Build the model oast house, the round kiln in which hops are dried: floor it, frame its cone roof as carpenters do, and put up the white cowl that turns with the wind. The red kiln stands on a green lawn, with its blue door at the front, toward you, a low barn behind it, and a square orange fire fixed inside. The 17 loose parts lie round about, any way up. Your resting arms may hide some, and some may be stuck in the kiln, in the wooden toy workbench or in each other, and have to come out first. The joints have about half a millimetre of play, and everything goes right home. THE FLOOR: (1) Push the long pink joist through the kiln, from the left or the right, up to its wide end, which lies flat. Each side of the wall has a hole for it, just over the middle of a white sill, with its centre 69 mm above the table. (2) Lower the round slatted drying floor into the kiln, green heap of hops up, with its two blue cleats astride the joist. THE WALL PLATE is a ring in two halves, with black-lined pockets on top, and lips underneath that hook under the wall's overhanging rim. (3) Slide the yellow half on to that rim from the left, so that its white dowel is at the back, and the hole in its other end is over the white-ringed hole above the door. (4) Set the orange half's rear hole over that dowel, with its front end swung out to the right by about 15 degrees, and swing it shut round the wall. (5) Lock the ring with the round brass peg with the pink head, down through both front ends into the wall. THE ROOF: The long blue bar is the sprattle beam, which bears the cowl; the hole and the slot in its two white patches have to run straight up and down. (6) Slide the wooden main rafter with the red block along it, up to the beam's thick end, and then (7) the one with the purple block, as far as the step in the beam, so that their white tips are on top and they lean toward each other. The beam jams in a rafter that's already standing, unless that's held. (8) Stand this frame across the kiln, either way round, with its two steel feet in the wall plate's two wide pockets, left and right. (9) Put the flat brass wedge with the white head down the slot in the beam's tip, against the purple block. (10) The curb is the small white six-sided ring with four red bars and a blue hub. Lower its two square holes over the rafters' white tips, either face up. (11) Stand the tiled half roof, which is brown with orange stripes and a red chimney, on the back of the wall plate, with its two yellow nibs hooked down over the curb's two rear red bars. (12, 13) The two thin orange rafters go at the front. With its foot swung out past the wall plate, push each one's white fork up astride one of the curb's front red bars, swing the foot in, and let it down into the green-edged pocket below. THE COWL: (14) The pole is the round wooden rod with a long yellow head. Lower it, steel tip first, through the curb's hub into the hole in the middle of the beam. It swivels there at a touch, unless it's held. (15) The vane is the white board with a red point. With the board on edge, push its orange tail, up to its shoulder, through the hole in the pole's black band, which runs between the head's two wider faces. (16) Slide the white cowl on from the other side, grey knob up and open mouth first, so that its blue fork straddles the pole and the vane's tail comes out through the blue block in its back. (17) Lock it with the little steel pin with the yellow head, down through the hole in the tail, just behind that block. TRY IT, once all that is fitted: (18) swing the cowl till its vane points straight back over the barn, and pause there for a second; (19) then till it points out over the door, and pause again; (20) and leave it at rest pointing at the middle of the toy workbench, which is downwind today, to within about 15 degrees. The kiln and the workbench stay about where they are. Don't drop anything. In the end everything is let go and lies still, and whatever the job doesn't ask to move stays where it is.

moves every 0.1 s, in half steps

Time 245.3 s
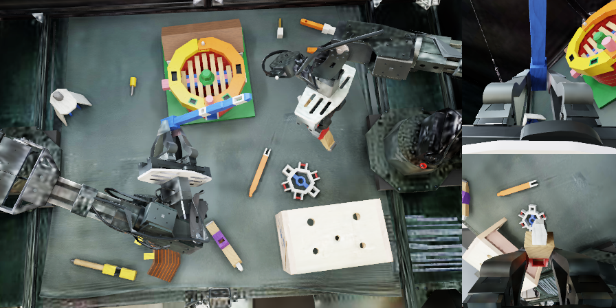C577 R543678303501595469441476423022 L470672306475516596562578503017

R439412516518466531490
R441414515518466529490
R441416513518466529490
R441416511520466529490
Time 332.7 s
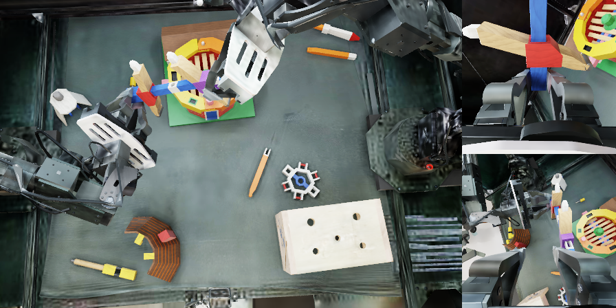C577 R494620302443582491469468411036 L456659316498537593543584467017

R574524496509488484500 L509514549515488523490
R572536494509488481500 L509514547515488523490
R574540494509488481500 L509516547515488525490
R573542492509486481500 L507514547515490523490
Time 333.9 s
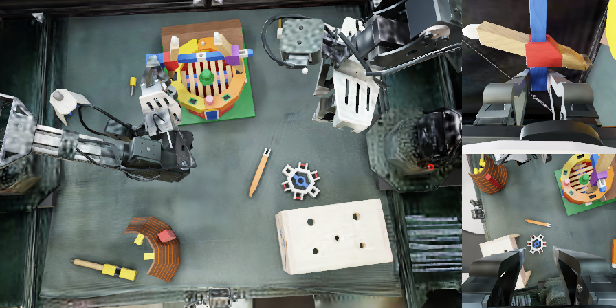C577 R534637299470595494484489402036 L462669337472506596508600496017

R568548498507486480500 L504514536511490519490
R570550500505486480500 L501516524507494512490
R570550500505486478505 L497518514504496506490
R568550502505488478500 L496518506
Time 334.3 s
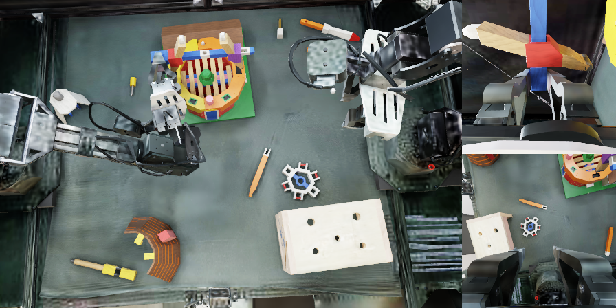C577 R547644299480598495491493401039 L463673341469501595501600500017

R568550502505488478500 L496522504
R568552504505486478500 L496524504
R564548504505488480500 L494524504
R542536502505490484500 L492514504
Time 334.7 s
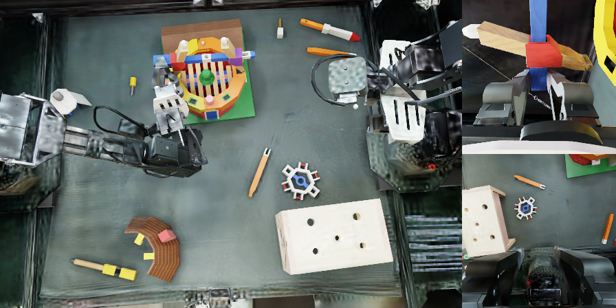C577 R558650300487599497497497400040 L464676341469501595502600500017

R534532502503492486500 L492512506
R530530502503492484500 L492512506
R530528502503494486500 L492512506
R524526501501494486500 L490510505
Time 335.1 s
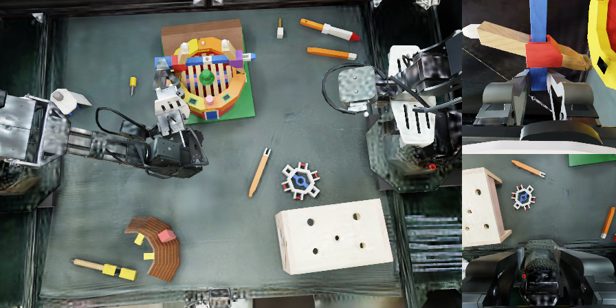C577 R565654300492600499501499400040 L464679341469501595502600500017

R518524501501494488500 L490508505
R514520503501496488500 L490506505
R514518501501498488500 L490506505
R514518501501498490500 L490506505
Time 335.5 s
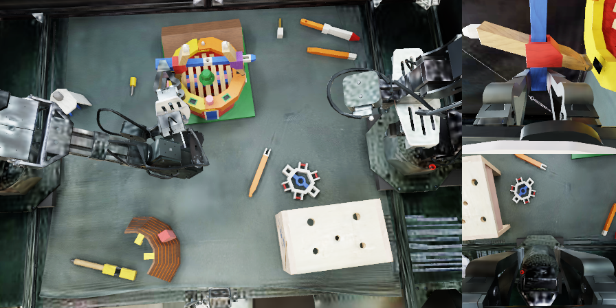C577 R568656300495600499503499400040 L464680341469501595502600500017

R512518501501496490500 L488506505
R510516503501496490500 L490504505
R506514502501498490500 L488502505
R502510500501500490500 L490500505
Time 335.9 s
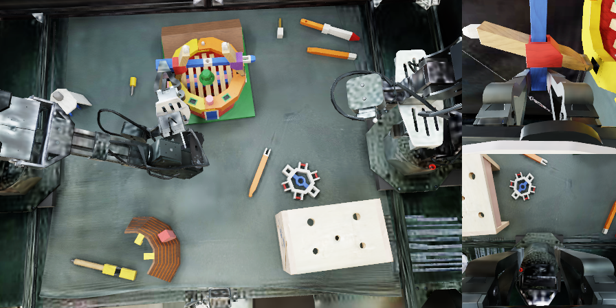C577 R570657300496600499504499400040 L464681341469501595502600500017

R498508500500498492500 L490500505
R496508500500500492500 L490500505
R496508500500500492500 L490498505
R496508500500498492500 L490498505
R496508500500498492500 L490498505
R496508500500500492500 L490500505
R496508500500500492500 L490498505
R496508500500500492500 L492498504
R496508500500500492500 L492498504
R496508500500500492500 L492498502
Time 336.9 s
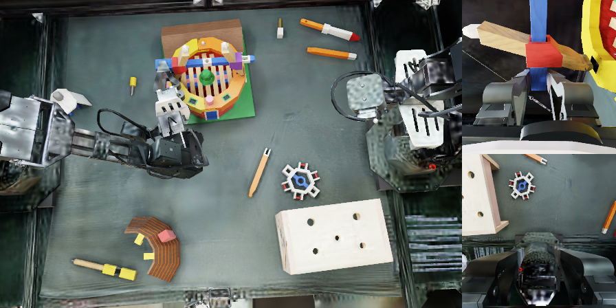C577 R570657301496600500504500400040 L464681341469501595501600500017

R496508500500500492500 L492498502
R496508500500500492500 L494496502
R496508500500500492500 L496496502
R496508500500500492500 L496496502
R496508500498500492500 L496496502
R496508500498500492500 L496496502
R496508500500500492500 L496496502
R496508500500500492500 L496496502
R496508500500500492500 L498496502
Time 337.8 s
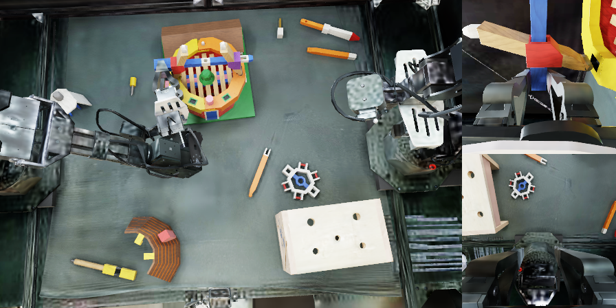C577 R570657301496600500505500400040 L463681341469501595501600500017

R496508500500500492500
R496508500498500492500
R496508500498500492500
R496508500500500492500
R496508500500500492500
R496508500500500492500
R496508500500500492500
R496508500498500492500
R496508500498500492500 L498498502502496504490
R496508500500500492500 L496498504504492504490
R496508500500500492500 L498498504504492502490
R496508500500500492500 L502502502
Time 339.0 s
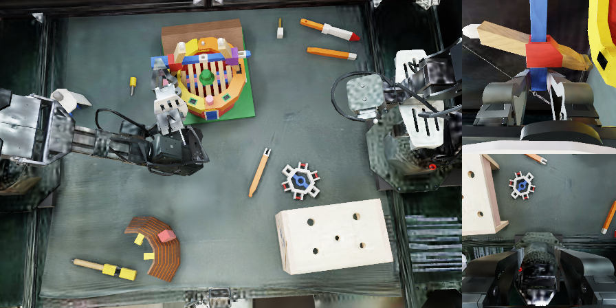C577 R570657301496600500505500400040 L462680342465498594499600501017

R496508500498500492500 L504506500
R496508500500500492500 L504506500
R496508500500500492500 L506506500
R496508500500500492500 L506506500
R496508500498500492500 L504506500
R496508500498500492500 L504506500
R496508500500500492500 L504506500
R496508500500500492500 L504506500
R496508500500500492500 L504506500
R496508500498500492500 L504506500
R496508500498500492500 L504506500
R496508500500500492500 L504506500
R496508500500500492500 L504506500
R496508500500500492500 L504506500
R496508500498500492500 L504504500
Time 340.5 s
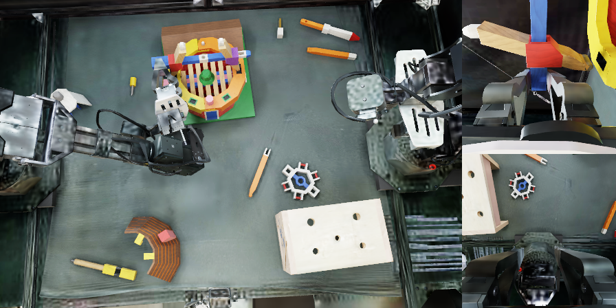C577 R570657301496600500505500400040 L462680342465498594499600501017

R496508500498500492500 L502504500
R496508500500502492500
R496508500500500492500
R496508500500500492500
R496508500498500492500
R496508500498500492500 L502504500
R496508500500500492500 L502508500
R496508500500500492500 L502506500
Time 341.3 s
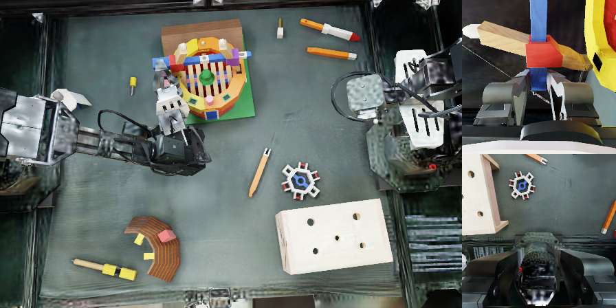C577 R570657301496600500505500400040 L462681342465498593499600501017

R496508500500500492500
R496508500500500492500
R496508500498500492500
R496508500498500492500 L500506500
R496508500500500492500 L500506500
R496508500500500492500 L500510500
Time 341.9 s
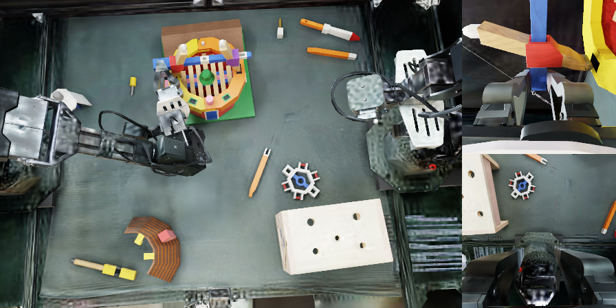C577 R570657300496600500505500400040 L462682342464498593499600502017

R496508500500500492500 L500512500
R496508500500500492500 L500510500
R496508500498500492500 L500512500
R496508500498500492500 L500506500
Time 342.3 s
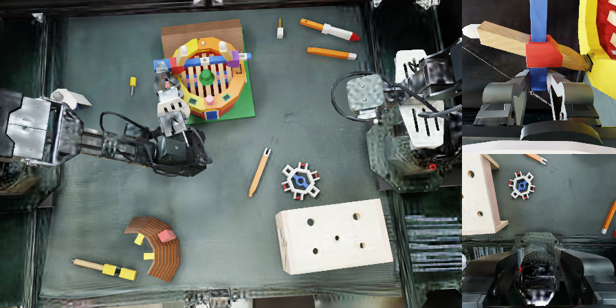C577 R570657301496600500505500400040 L463684342464498593499600502017

R496508500500502492500 L500504500
R496508500500500492500
R496508500500500492500
R496508500498500492500
R496508500498500492500
R496508500500500492500
R496508500500500492500
R496508500500500492500
R496508500500500492500
R496508500498500492500
R496508500498500492500
R496508500500500492500
R496508500500500492500 L498504500498500500490
R496508500500500492500 L498508500
R496508500500500492500 L498510500
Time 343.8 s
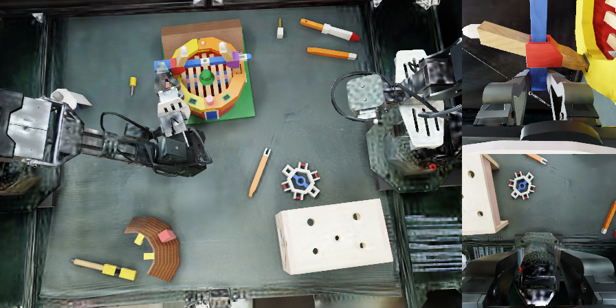C577 R570657301496600500505500400040 L463684342465499594500600501017

R496508500498500492500 L496512500498500500490
R496508500498502492500 L496508500
R496508500500502492500 L498504500
R496508500500500492500 L498504500
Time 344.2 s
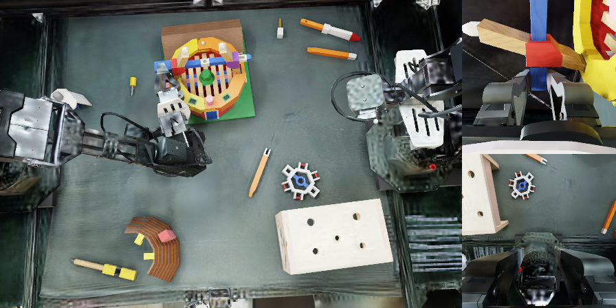C577 R570657300496600500505500400040 L462685342465500594500600501017

R496508500500500492500 L498504500
R496508500498500492500 L498504500
R496508500498500492500 L498504500
R496508500500500492500 L498504498
R496508500500500492500 L498504500
R496508500500500492500
R496508500500500492500
R496508500498500492500
R496508500498500492500
R496508500500500492500
R496508500500500492500 L498502500498500502514
R496508500500500492500 L500502498498500502512
R496508500500500492500 L500502500500500502510
R496508500498500492500 L502494500
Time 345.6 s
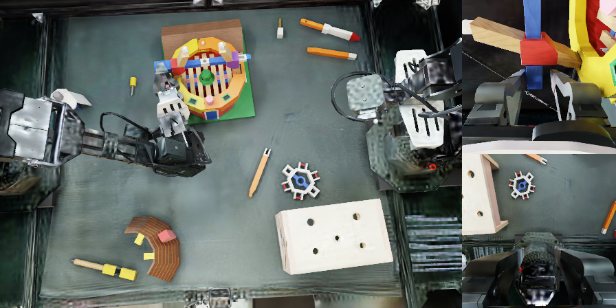C577 R570657301496600500505500400040 L462686342464501593500600499028

R496508500498500492500 L502494500
R496508500500502492500 L504494500
R496508500500500492500 L504494500
R496508500500500492500 L504494500
R496508500498500492500 L504494500
R496508500498500492500 L504494500
R496508500500500492500 L502494500
R496508500500500492500 L502494500
R496508500500500492500 L502494500
R496508500498500492500 L502494500
R496508500498500492500 L502494500
R496508500500500492500 L502494500
R496508500500500492500 L502494500
R496508500500500492500 L502496500
R496508500500502492500 L502496500
R496508500498500492500
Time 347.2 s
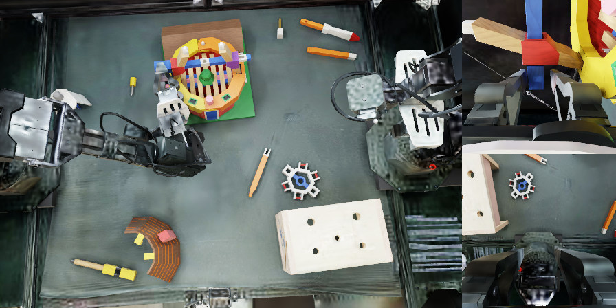C577 R570657301496600500505500400040 L462686342465500594499600500028

R496508500498500492500
R471516512502516494500 L509498483
R448522525504532496500 L516498465
R432528538504544496500 L519496447498500492500
R427528544504546498500 L522492435499498486500
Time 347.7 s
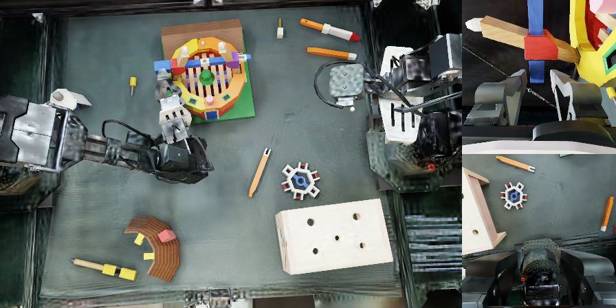C577 R563661304496600502487501401040 L463686337464500593500600500028

R427526550506548500500 L503484452498494472500
R427526554506546500500 L485476475496488462500
R430528560506546500500 L474470492495486456500
R434532562506546500500 L472468496495484454500
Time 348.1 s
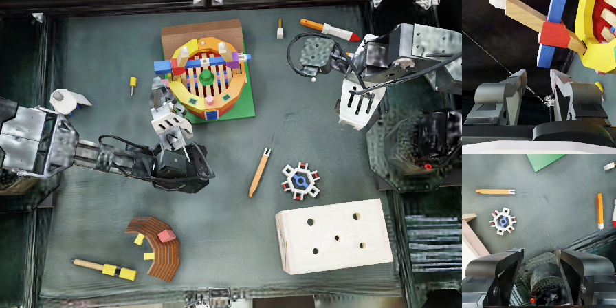C577 R552665313495600507460504408040 L461682332460509591521598500028

R453524545504530500500 L480476501496488468500
R457524548504530500500 L478480501498488470500
R453528555504534502500 L474478500498486466500
R461524550504530500500 L478482501498488472500
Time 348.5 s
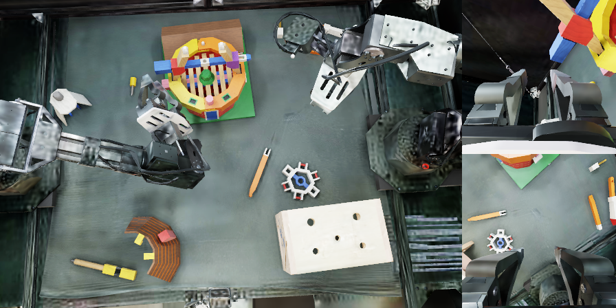C577 R545669321494599510443505418040 L458679331456517588539592501028

R463526554504530500500 L478482499498488472500
R458530560504534502500 L474480498498486466500
R465528556502530500500 L478482499498488470500
R468530560504530500500 L478482499496486472500
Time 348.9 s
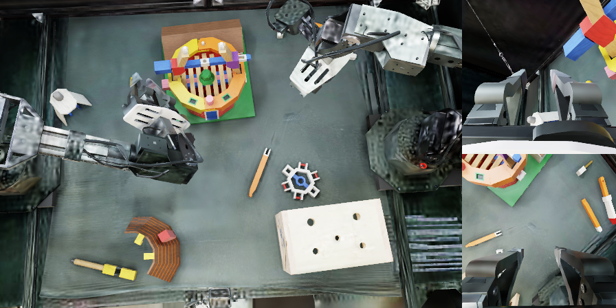C577 R541672328494599513431505428040 L454676331453524585552585504028

R468534566504534502500 L476482497498484468500
R470532560504530502500 L480484497498486472500
R474534565504530502500 L478484495498486472505
R474538571504532502500 L476484495498482468505
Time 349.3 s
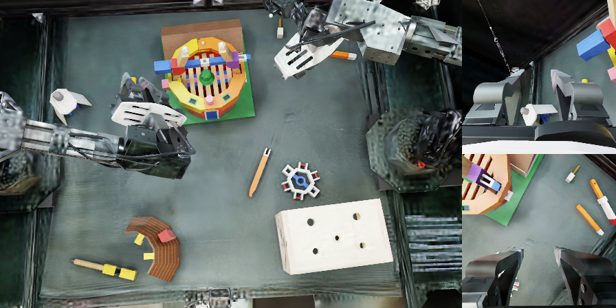C577 R536678338494598517418505443040 L450673330451534580566574509031

R478536565504530502500 L478486495498484472500
R482536569504530502500 L478484495498484472500
R482540575504532502500 L476484493500482470500
R484538571504530502500 L478486493500484472500
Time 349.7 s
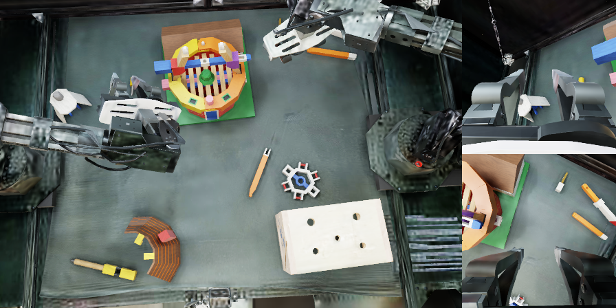C577 R533684349495598520409503459040 L446671329450542576577562516032

R490540574504532502500 L478486493498482472500
R490544576506532504500 L479486491498482472500
R492544574504530502500 L479488491498482472500
R498544574504530502500 L479488491498482472500
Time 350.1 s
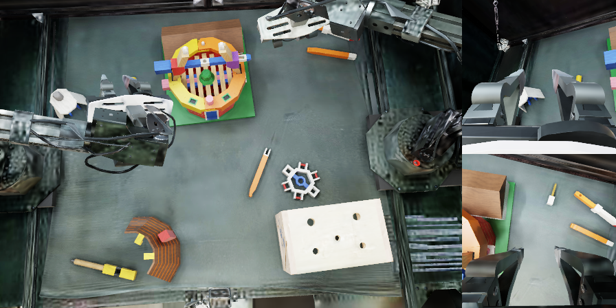C577 R532691360496597523403501476040 L442669327450551570584550523032

R501546578504532504500 L479488489498480472500
R504546576504532504500 L481488489498480474500
R506550576504532504500 L479488489498480474500
R508554575504530504500 L479488487498478472500
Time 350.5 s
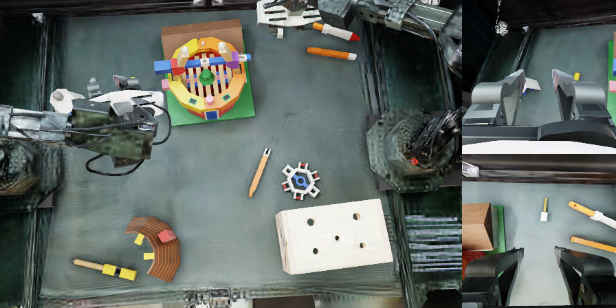C577 R532698371497597526400498494040 L439666325451559564587537533032

R510550569504526502500 L481490489498480474500
R509552551502516500500 L477490487498476472500
R506558532498508496500 L473488482498474466500
R505564522496504496500 L471486478496470464505
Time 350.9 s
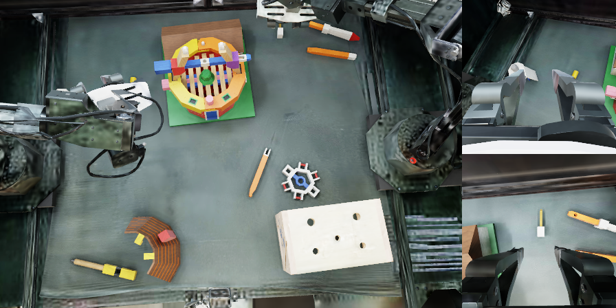C577 R533707378498596527400497503040 L434664322454568557587521545033

R507568518496502494500 L471486476496468464505
R507548516 L473488476494468464500
R509530511 L473490476494468464500
R510518505 L473490474494466466500
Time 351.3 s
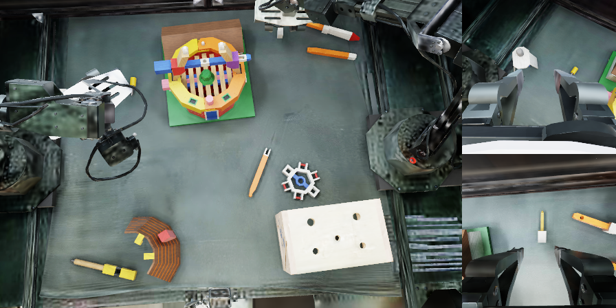C577 R532712380499596526400498502040 L428661318459578548579504561036

R510514505 L474492472494466466500
R510512505 L476492471492466467500
R510512505 L476494471490464467500
R510512505 L476496471490464469500
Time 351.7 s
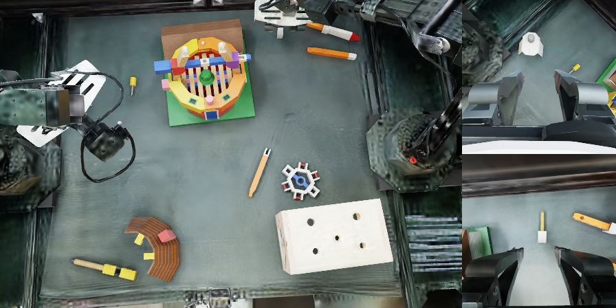C577 R532712380499596527400498502040 L423659314467587537565492576036

R510512505 L476496469490464469500
R510512505 L478498467490464471500
R508510502 L478498467488464471500
R506504504 L480500465488462471500
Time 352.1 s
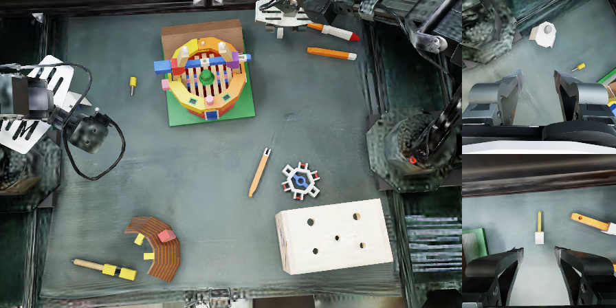C577 R533714380500597526400499503040 L417658308477594526545487588036

L480502465486462471500
L480504463486462473500
L482504461483462475500
L484504463483464477500
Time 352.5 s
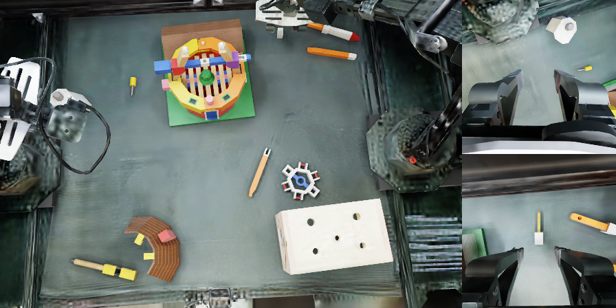C577 R533714380500597526400500503040 L412658302488598514522489597036

L488506467485470481500
L494506472487474485500
L501504482492484492500
L503504484492486494500
